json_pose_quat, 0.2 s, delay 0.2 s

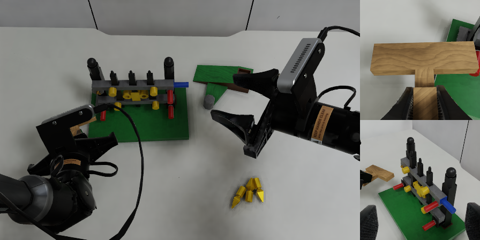R 297 -93 236, 47 83 -29, 87 -49 1, 69. L 294 198 83, 75 23 -62, 36 -93 10, 16. Camera 11 -14 700, 47 0 -89, 1 -100 0
{"right": {"position": [0.297, -0.093, 0.236], "rotation": [0.299, -0.692, -0.406, -0.517], "gripper": 0.069}, "left": {"position": [0.294, 0.198, 0.083], "rotation": [0.036, -0.879, -0.189, -0.437], "gripper": 0.016}}

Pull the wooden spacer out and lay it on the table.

{"right": {"gripper": 0.070}, "left": {"position": [0.293, 0.268, 0.032], "rotation": [0.119, -0.867, -0.260, -0.409], "gripper": 0.000}}
